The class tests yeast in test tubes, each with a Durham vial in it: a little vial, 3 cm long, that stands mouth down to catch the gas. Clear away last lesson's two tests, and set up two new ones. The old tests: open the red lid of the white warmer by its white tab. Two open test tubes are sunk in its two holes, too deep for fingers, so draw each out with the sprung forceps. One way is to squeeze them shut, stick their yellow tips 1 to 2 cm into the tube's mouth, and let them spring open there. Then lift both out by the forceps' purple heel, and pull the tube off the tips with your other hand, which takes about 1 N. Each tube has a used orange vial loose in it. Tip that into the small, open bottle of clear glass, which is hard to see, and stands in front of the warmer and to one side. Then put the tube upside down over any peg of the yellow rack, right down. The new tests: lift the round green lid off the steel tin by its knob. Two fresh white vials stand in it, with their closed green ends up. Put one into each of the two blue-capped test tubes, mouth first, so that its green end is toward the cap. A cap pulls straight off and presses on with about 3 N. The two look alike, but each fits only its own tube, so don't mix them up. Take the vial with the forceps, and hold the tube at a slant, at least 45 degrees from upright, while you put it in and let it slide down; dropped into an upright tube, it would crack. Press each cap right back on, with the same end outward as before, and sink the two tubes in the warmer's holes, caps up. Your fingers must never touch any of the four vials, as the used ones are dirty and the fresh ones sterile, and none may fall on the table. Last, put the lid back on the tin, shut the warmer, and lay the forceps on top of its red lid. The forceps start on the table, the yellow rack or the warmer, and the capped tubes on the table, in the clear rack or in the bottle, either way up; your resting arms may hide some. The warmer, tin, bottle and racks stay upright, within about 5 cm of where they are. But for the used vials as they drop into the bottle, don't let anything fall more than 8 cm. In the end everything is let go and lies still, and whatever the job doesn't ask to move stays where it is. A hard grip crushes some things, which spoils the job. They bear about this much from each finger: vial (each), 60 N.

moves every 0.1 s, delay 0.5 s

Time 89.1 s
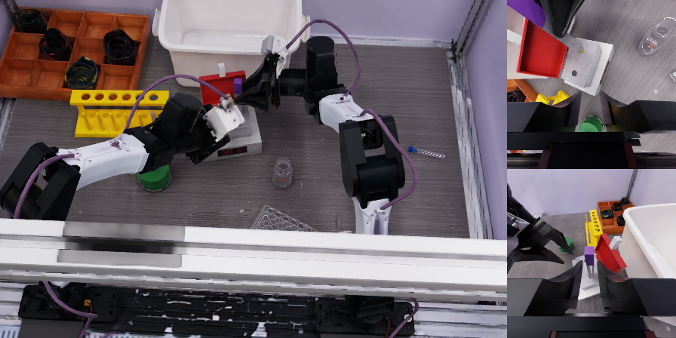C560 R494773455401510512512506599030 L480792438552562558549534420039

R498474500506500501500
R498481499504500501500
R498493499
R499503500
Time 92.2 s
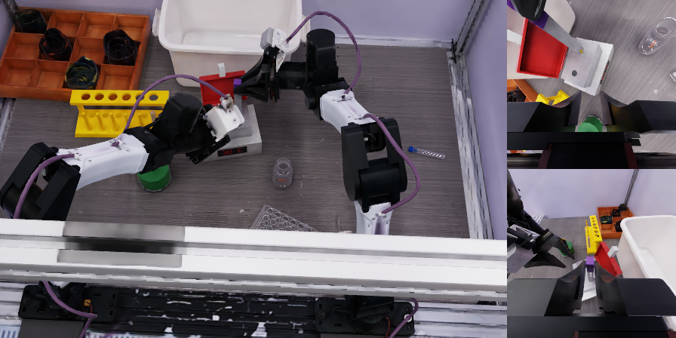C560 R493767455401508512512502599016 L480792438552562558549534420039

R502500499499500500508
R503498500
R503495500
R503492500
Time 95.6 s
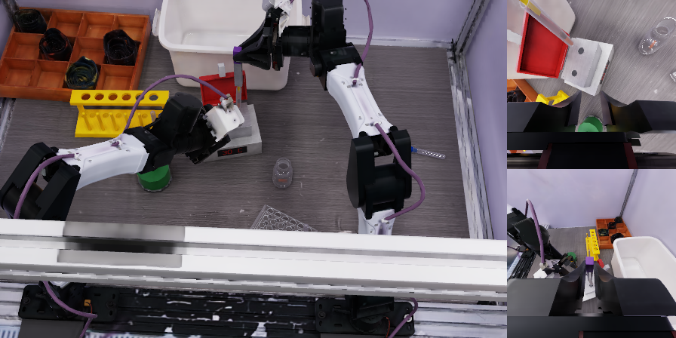C560 R493740455401509512512502599014 L480792438552562558549534420039

R499507502
R500507502
R500506502
R500504501
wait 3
R502499500496502500500 L499496499504505499500
R504497500492505500500 L498493498507509499500
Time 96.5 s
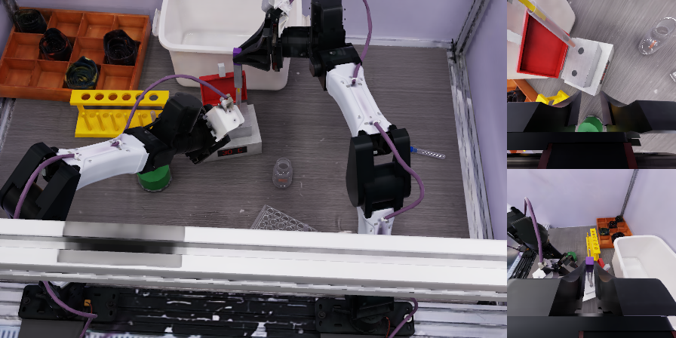C560 R493741455401509512512503599014 L480792438552562558549534420039

R509493500482512499500 L498485493516518497500
R513489499473518499500 L501473491525526495500
R519485499465525498500 L502462490535533493500
R523478498462529499500 L505454492542536493500
R525472496462532500500 L508452492546537493500
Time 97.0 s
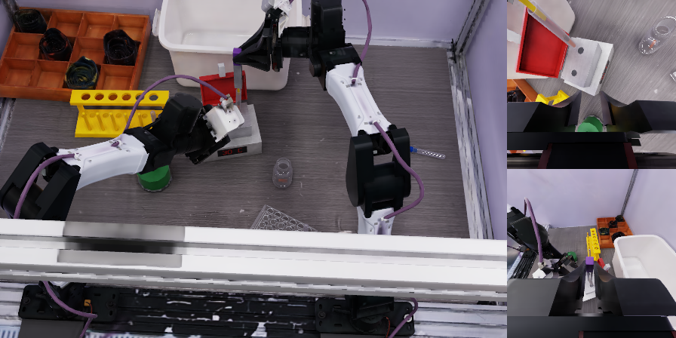C560 R493742455401509512512504599014 L480793437553562558548535419039

R526470495463533500500 L509452491548536494500
R527477495462536501500 L509452490551534495500
R528486495461538502500 L508452487554533495500
R528497495461540503500 L507451485557531495500
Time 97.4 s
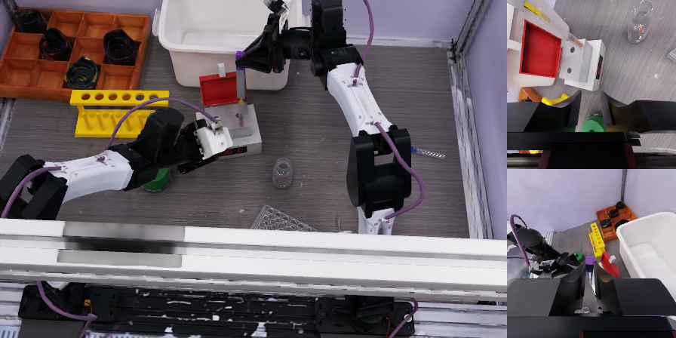C560 R495745455403516521525530592014 L477792432565553555531548418039

R529503495463540503500 L505451483559529495500
R527509494466540503500 L504453483559527496500
R526515494467539503500 L503460482557524498500
R522513495474533502500 L503465481556522498500
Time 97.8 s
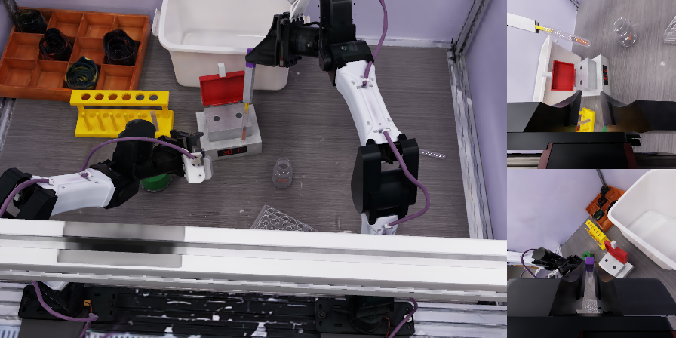C560 R501741455412529538548560564014 L477785429583531547509575435039

R519508496481527502500 L502467479556521499500
R514500497490519501500 L507474480547517499500
R511494496496512500500 L511478482539514499500
R508488496500508499500 L514484488526509499500
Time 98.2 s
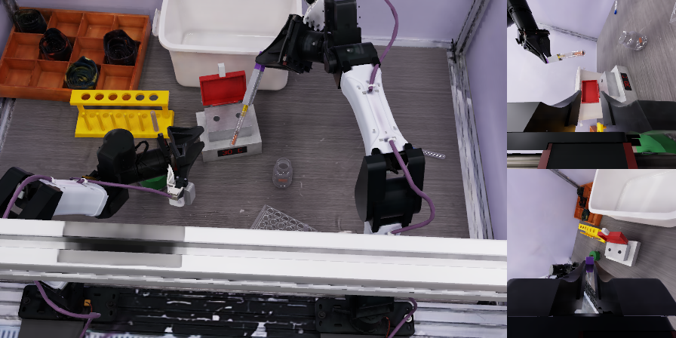C560 R507744455428545552562576520014 L478774426594508534500597478039

R507486496502505499500 L516489494517506499500
R506486495503504499500 L513491499510504499500
R506485495504504499500 L508494501506502499500
R504486496504503499500 L504497503504501500500
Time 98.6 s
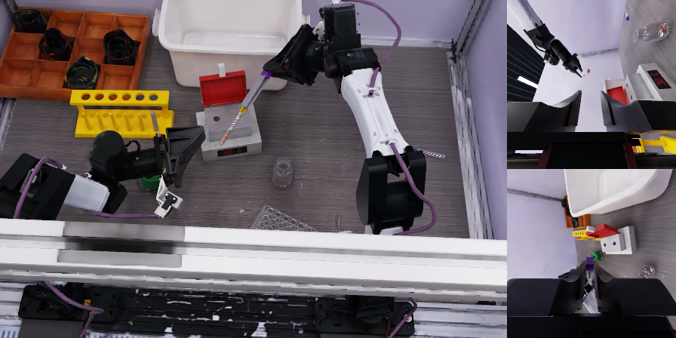C560 R511751454439556557562578489014 L479766422598495517500597523039

R503491498503502499500 L503498503503501500500
L503498504
R500505503 L503499504
R499506502 L503499503
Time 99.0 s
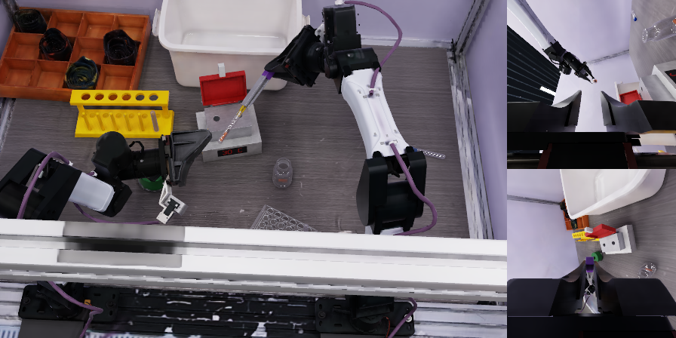C560 R512750454442557558561578485014 L482763419599493511503593538039

R499505502 L502501502
R499505502
R499505502
R499504502
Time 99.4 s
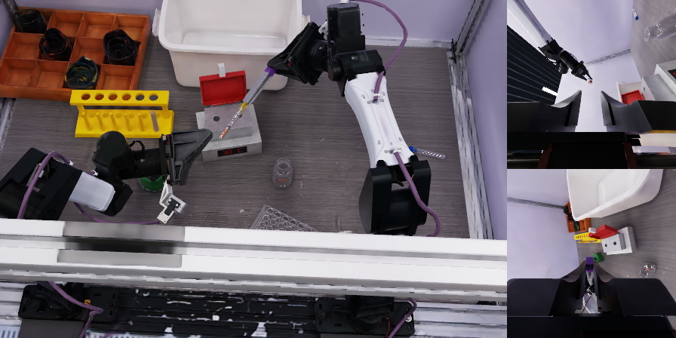C560 R513746453443555561561578487014 L482763419599492510503592540039

R499504502
R499504502
R499504502
R499503502
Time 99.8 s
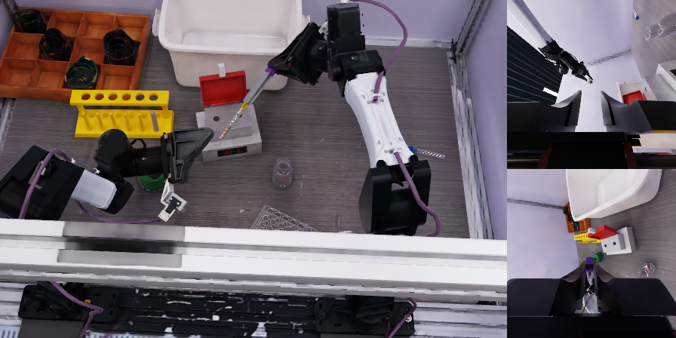C560 R514746453444555562562578487014 L483763420599492509503591541039

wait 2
R500498500
R500498500
R500498500
R500498500
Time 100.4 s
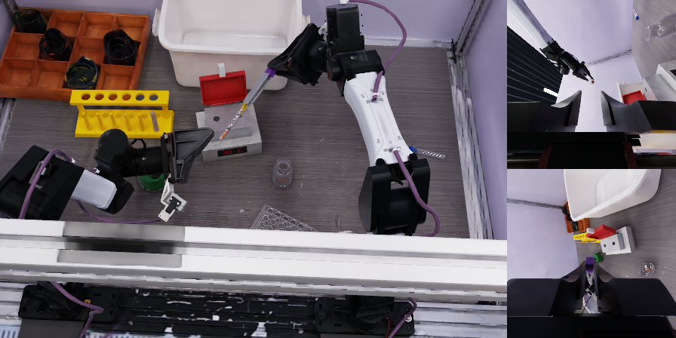C560 R514747453444556561562577486014 L483763420599492509503591541039

hold
hold
hold
hold
L504500501500500500495
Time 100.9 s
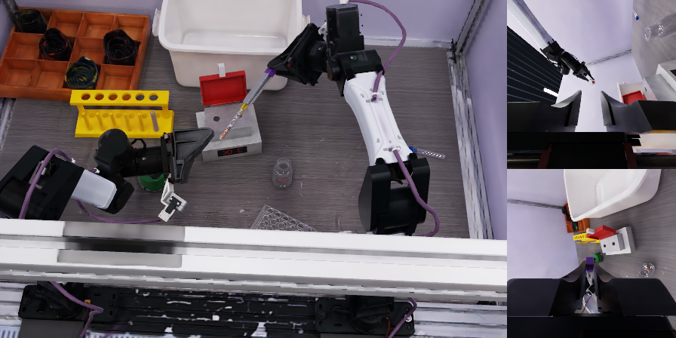C560 R513748454444556561562577486014 L483763420599492509503591541039

L508500502500500500495
R499498499 L513500503500500500495
L515501503499499500495
L514502505499498501495
L511503507498497501495
L509503508498496501495
L509505508498496502495
L509506507498497502500
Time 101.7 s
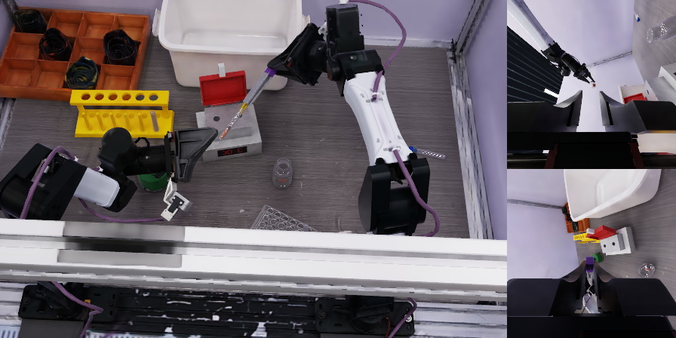C560 R513748454444556561562577486014 L486762420599492507505591541034

L506506507498497502500
L505506506497497501500
L504506505497497502500
L504505505498497501500
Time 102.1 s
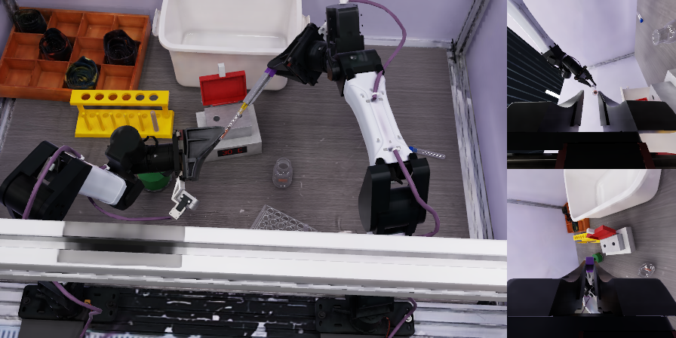C560 R513748454444556561562577486014 L489761420599491506505591542027

L502503505498497501500
L500504505498497501500
L500504504498497501500
L500503504498497501500
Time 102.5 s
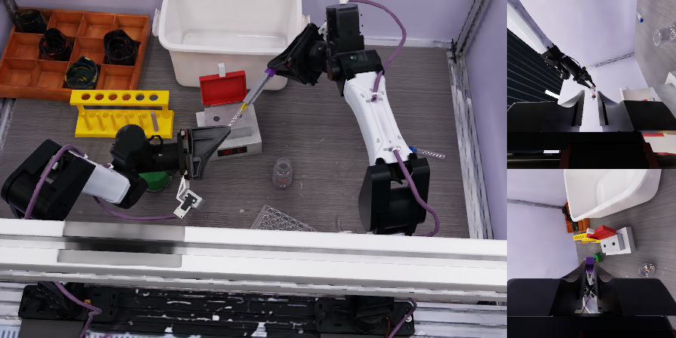C560 R513748454444556561562577486014 L492762421599492506505591542026

L500503504498497501500
L500504503498498501500
L500503502
hold
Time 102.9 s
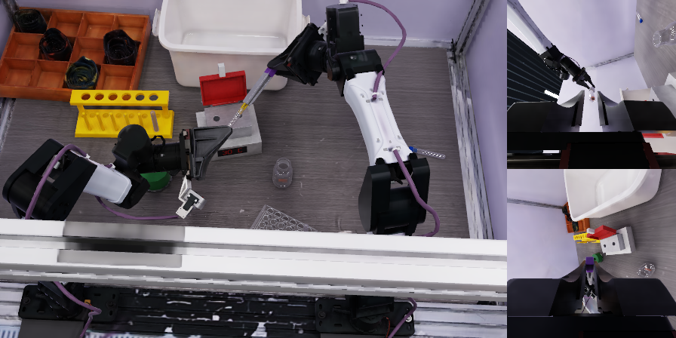C560 R513747454444556561562577486014 L492762421599492507505591542026

hold
hold
hold
hold
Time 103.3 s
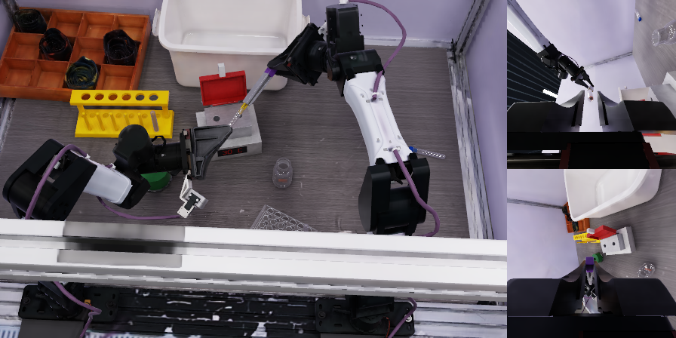C560 R513747454444556561562577486014 L492763422599492509504591540026

hold
hold
hold
hold
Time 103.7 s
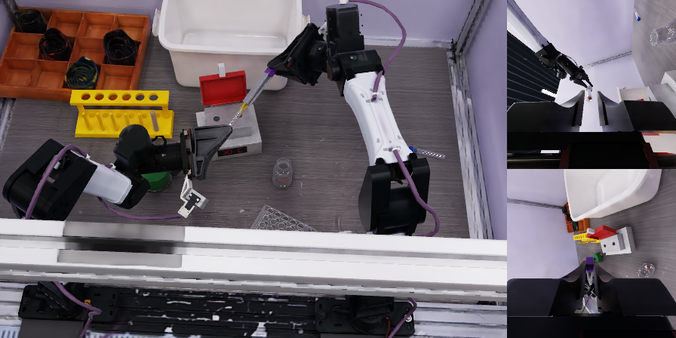C560 R513747454444556561562577486014 L492763422599493509503592540026

hold
hold
L499499500
L498499501
L498498500
L499498499
L500497498
L500497497
L500497497
L499497498
L499497498
L499497498
L499497498
L499497498
L499496498
L499497498
L499498499
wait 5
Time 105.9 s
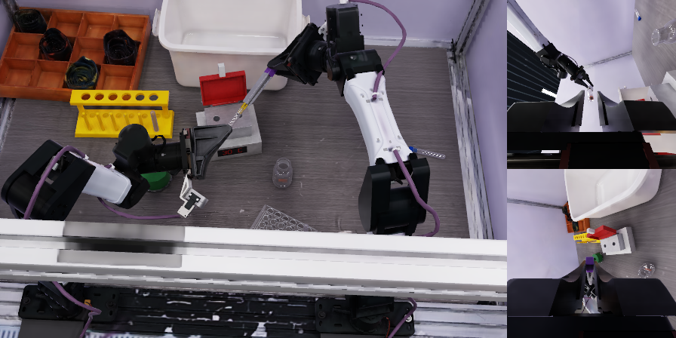C560 R513747454444556561562577486014 L492762422599493509503592540026

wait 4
L500501499500500500495
L500501499500500500495
L500501499500500500495
L500501500500500500495
L500501500500500500495
L500501500500500500495
L500501500500500500495
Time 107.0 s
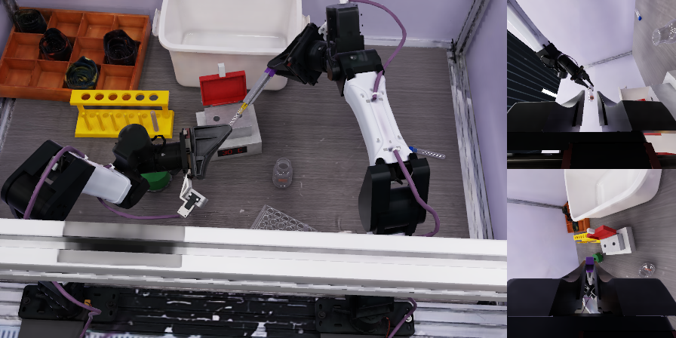C560 R513747454444556561562577486014 L492762422599493509503592540023

L500501500500500500495
L500500500500500500495
L500500500500500500495
L500500500500500500495
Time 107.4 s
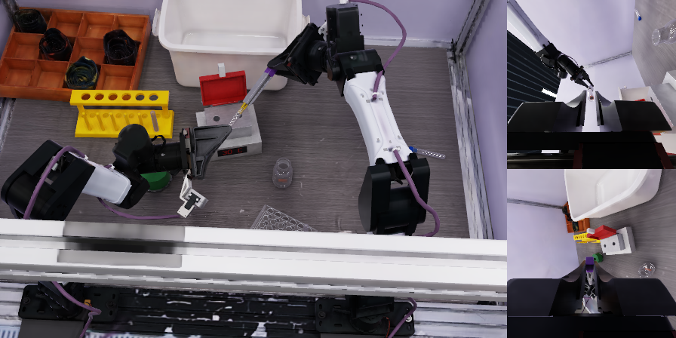C560 R513747454444556561562577486014 L492762422599493509503592540017

L500501500500500500495
L500501501499500501508
hold
hold
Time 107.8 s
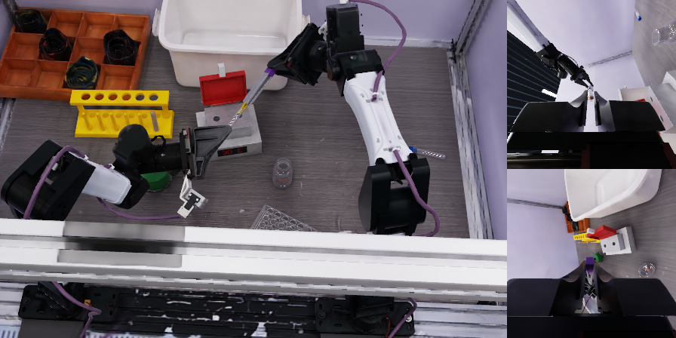C560 R513747454444556561562577486014 L492762422599493509503591540012

hold
R503499503 L500502499
R506498505 L500503499
R510496510 L497504498
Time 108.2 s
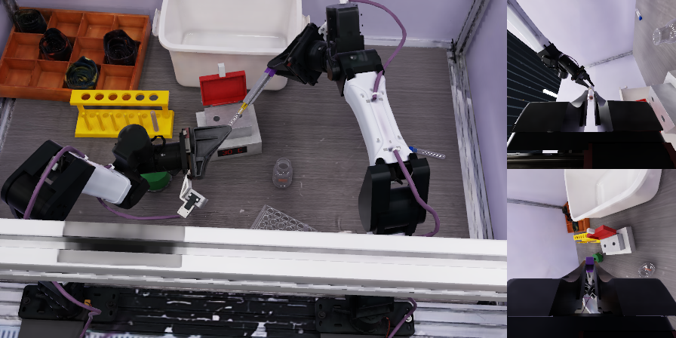C560 R513747454444556561562577486014 L492762422599492509503591541011

R511495514 L496506498
R511498516 L495507497498499501500
R511501517 L496508496
R508505515 L496507497
R505510513497500500500 L497499498
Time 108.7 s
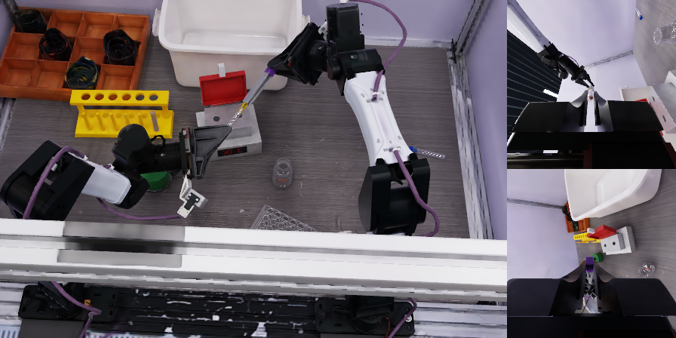C560 R514746453444556561562577486014 L492761421599492509503591542011

R505515512495499499500 L497497497
R505517511495500499500 L497496498
R506516511495499499500 L496495498
R506516510496499499500 L496493498503500498500
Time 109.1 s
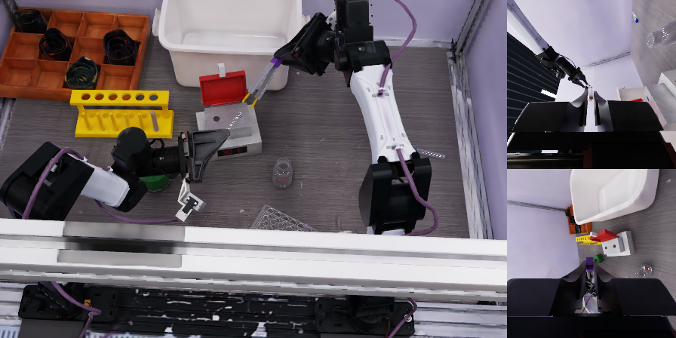C560 R517741456444553563561578488014 L491764420599494509502592539011

R505516509496499499500 L496493498503500498500
R503517507496499498500 L497491499503500497500
R502518506496499498500 L497490499503500497500
R501518506497499498500 L497490499503500497500
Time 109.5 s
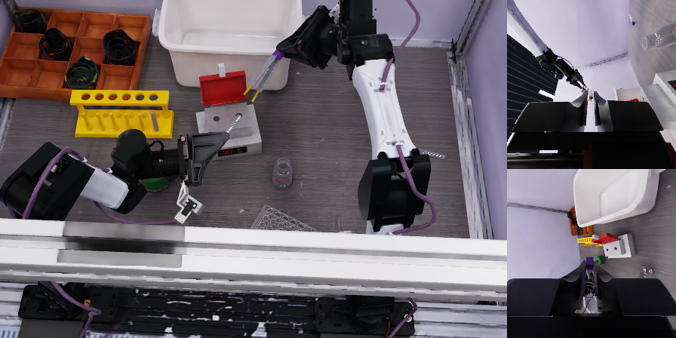C560 R518740459443553563560579488014 L491766420599495509501592538011

R501518506497499498500 L497490499503500497500
R501519506497499498500 L497491499503500497500
R501518505497499499500 L498492500502499498500
R501513504 L498495500
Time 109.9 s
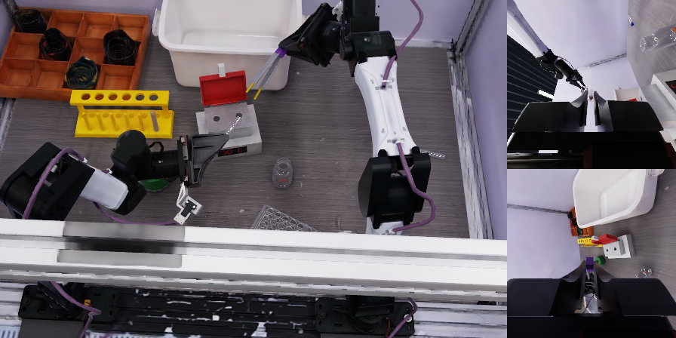C560 R519739460443553563560579488014 L491766419599496510500593537011

R501507501 L498498501
R501503500 L499500502
R500502499 L500503502
R500502499 L500503502
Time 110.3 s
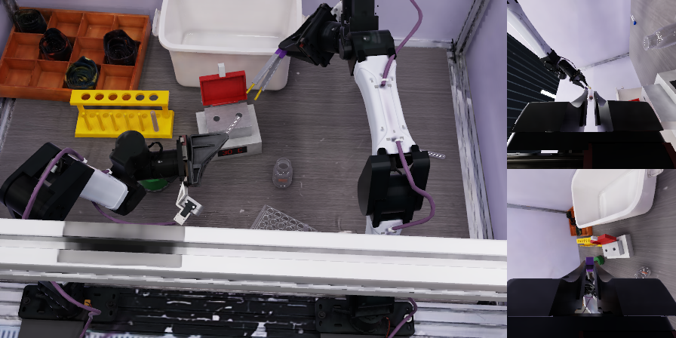C560 R519741460443554562561578487014 L491765419599494509502592540011

L500503502
L500503502
R500498500 L500503502
R500497501 L500503501
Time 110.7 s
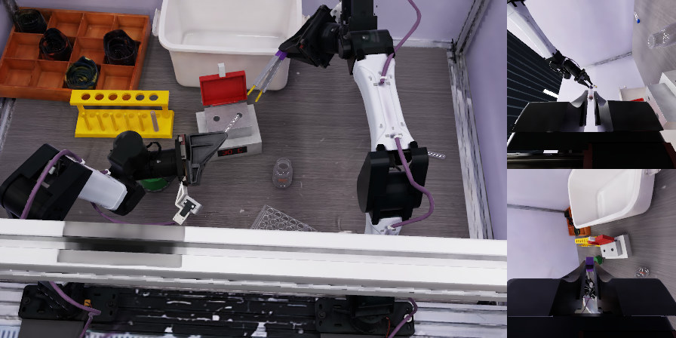C560 R519743461443555561562578487014 L490763418599492509503591541011

R500497501 L500503501
R500496500 L500503501
R500496500 L501503501
R500497500 L504508500499502501490
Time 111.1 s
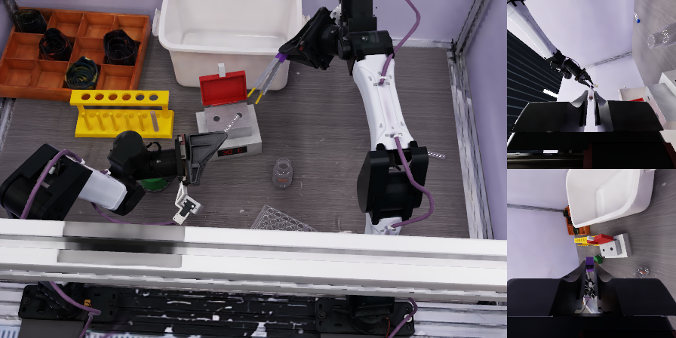C560 R519744461443556560562578486014 L490763418599492509503591541011

R500497500 L507513499498503502490
R500497500 L513527498496507504490
R500498500 L518535496496510505490
R500498500 L519532495497511504490
R500498500 L522527493499513503490
R500498500 L524523492501514501490
R500498500 L524521491502514500490
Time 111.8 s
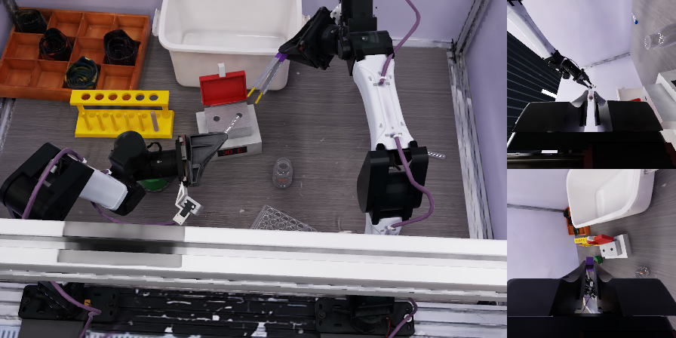C560 R519744461443556560561578486014 L490766419599494509502592539010

R500498500 L523522490501514501490
R500498500 L520517490502513500490
R500498500 L519511491503512499490
R500498500 L517510491503511499490
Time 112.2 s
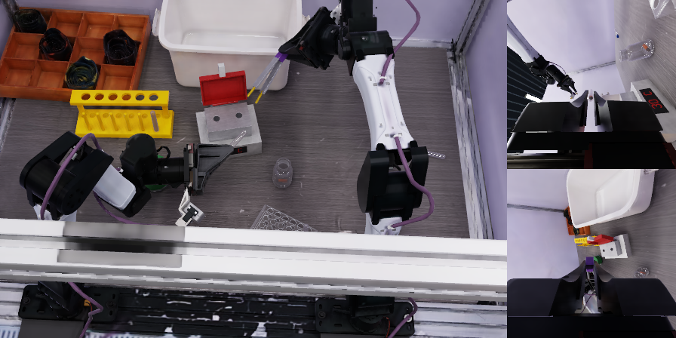C560 R519744461443556560561578486014 L493779420600502504497596529010

R500498500 L515508490503510499490
R500498500 L513505490504509499490
R500498500 L512502491504508498490
R500498500 L512502492504508498490
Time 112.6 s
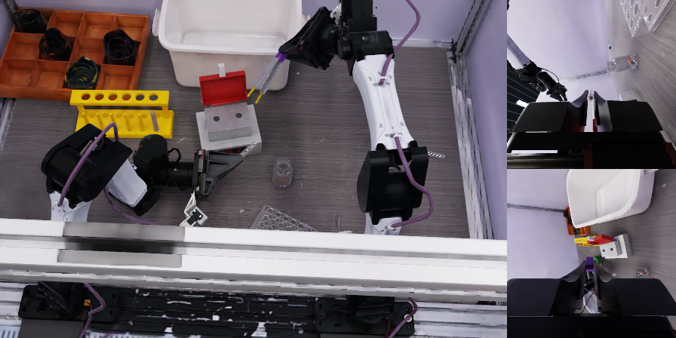C560 R519744461443556560561578486014 L498788419600505495497597524010

L512503492504508499490
L512503492504508499490
L512504492504508499490
L511505492503507499490
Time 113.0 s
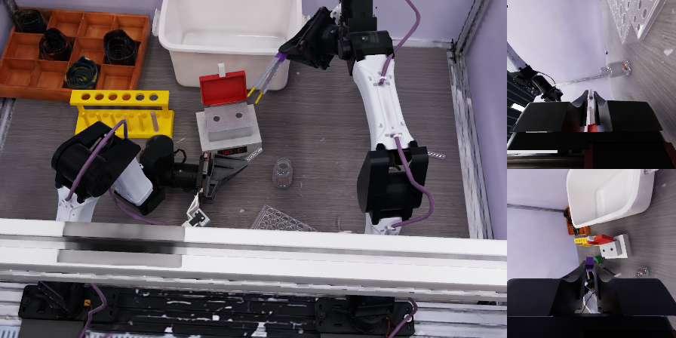C560 R519744461443556560561578486014 L500793419599506491496597522010

R500498500 L509504492502506499490
L508501492503506499490
L508498492503506499490
L508497492503506499490
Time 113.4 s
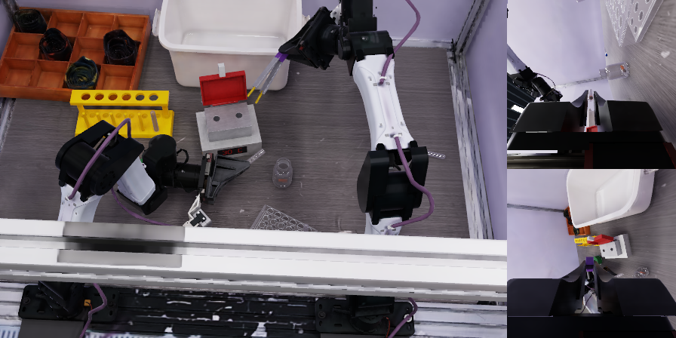C560 R519744461443556560561578486014 L501794419599506489497597523010

L508497493503505498490
L507498494503504499490
L504501496502503499490
L501501498
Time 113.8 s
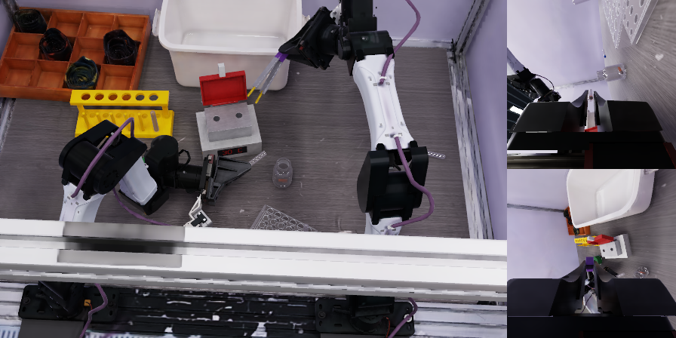C560 R519744461443556560561578486014 L502795419599506487497597522010

hold
hold
L499497501
L500497501
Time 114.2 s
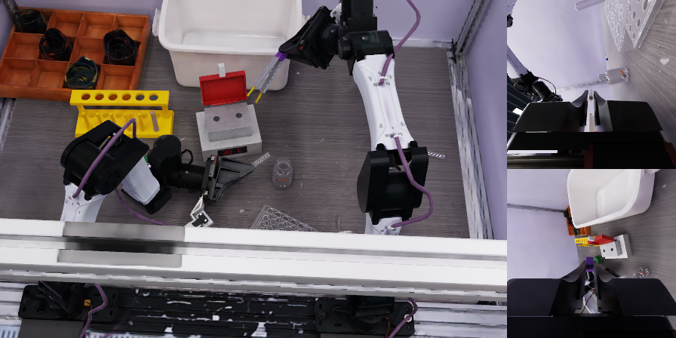C560 R519744461443556561561578486014 L504795417599505484499597524010

L500498501
hold
hold
hold
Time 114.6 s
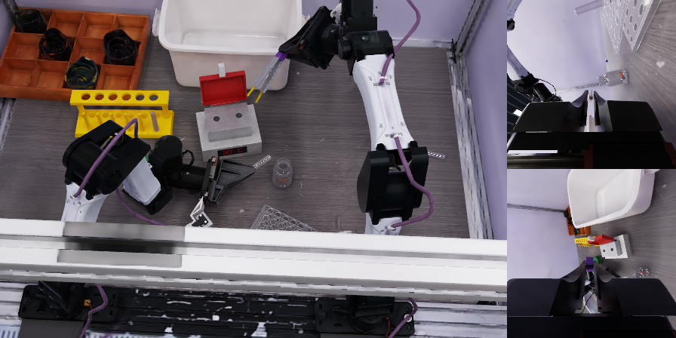C560 R519744461443556561561578486014 L504795417598505482499597525010

hold
hold
L503501500
L506502499
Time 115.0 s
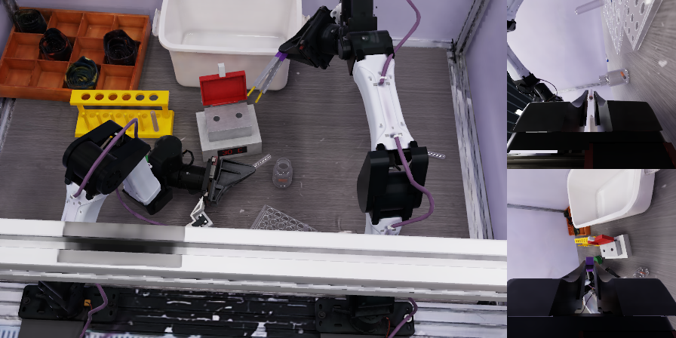C560 R519744461443556561561578486014 L504795417598505482500597525010

L513506497498499501490
L518510496497499502490
L518513496490499504490
L515514498484499506490
L507511502478498508490
L502510505475498510490
L499508505474498510490
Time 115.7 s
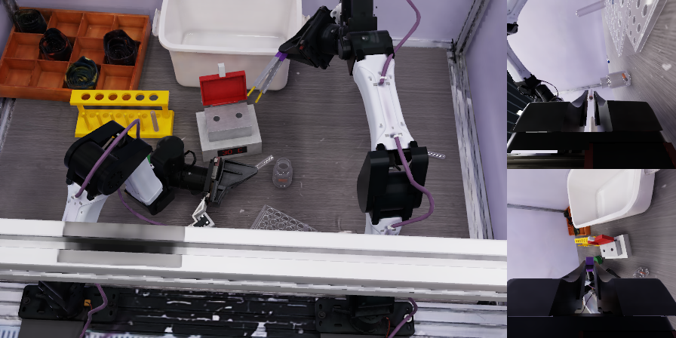C560 R519744461443556561561578486014 L506795415598505481501596526010

L499502504475498509490
L499496504475498509490
L498495503473498509490
L498496503473498510490
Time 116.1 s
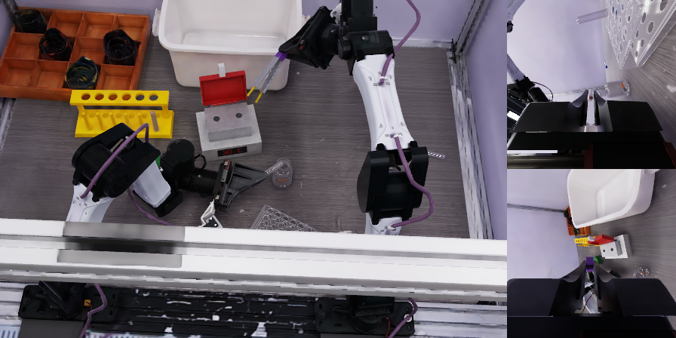C560 R519744461443556561561578486014 L510797413598505479498599517010

L498496503473498510490
L498496503473497510490
L497496503473497509490
L498496502473496509490
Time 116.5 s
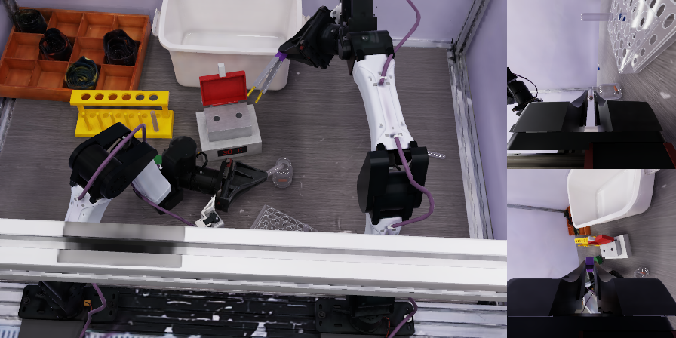C560 R519744461443556561561578486014 L511798414597507478492600499010

L499496501473496510490
L499497502473495511490
L499497502473494511490
L499498503474493511490
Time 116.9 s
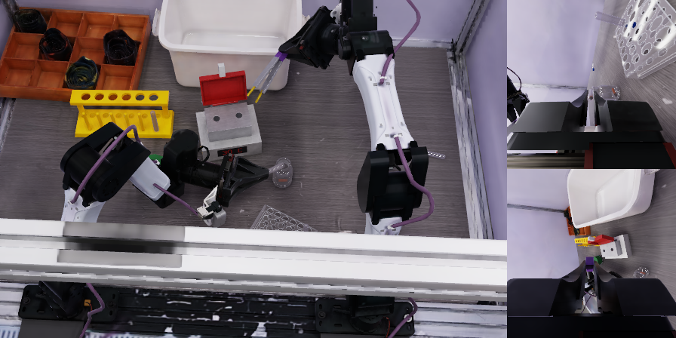C560 R519744461443556561561578486014 L511796415597509478487597480010

L499498503474492511490
L499498504475492511490
L500498503475491511490
L500499503475491512490
